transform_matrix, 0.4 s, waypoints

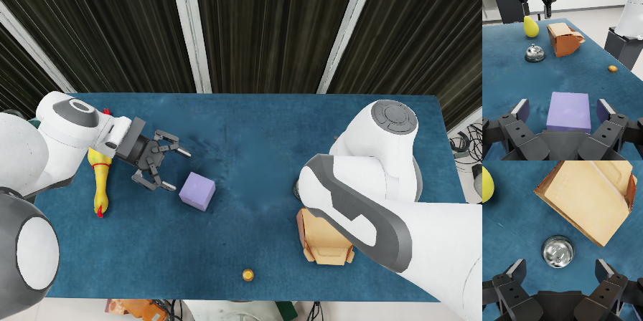R 475 -180 142, 1 7 -100, -64 76 5, 85. L 496 181 129, -26 -84 -48, -96 29 0, 85. Camera 215 13 890, 38 2 -92, 4 -100 0
right matrix: -0.765 -0.643 0.012 0.475 -0.641 0.764 0.069 -0.180 -0.054 0.045 -0.998 0.142; gripper: 0.085
left matrix: -0.137 -0.956 -0.259 0.496 -0.458 0.293 -0.839 0.181 0.878 0.004 -0.478 0.129; gripper: 0.085

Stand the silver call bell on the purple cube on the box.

right matrix: -0.829 -0.559 0.002 0.500 -0.558 0.829 0.020 -0.164 -0.012 0.016 -1.000 0.114
left matrix: -0.136 -0.930 -0.340 0.496 -0.358 0.367 -0.859 0.202 0.924 0.005 -0.383 0.103
